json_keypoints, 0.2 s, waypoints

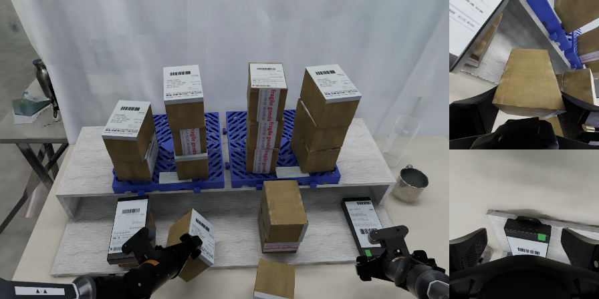R 225 -404 71, 51 -23 -83, 3 97 -25, 99. L 238 89 119, 67 -34 -66, 26 -73 64, 85. Camera -131 0 828, 71 -1 -71, -2 -100 0
{"right": {"points": [163.0, -375.9, 170.5, 222.7, -461.2, 86.3, 226.8, -346.4, 56.6]}, "left": {"points": [157.2, 129.9, 197.7, 251.4, 51.4, 152.0, 224.6, 127.5, 85.5]}}

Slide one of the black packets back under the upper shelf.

{"right": {"points": [148.6, -378.3, 164.0, 208.4, -468.3, 84.6, 217.6, -353.7, 51.8]}, "left": {"points": [155.4, 134.3, 215.5, 244.7, 58.5, 167.9, 217.9, 105.4, 109.5]}}
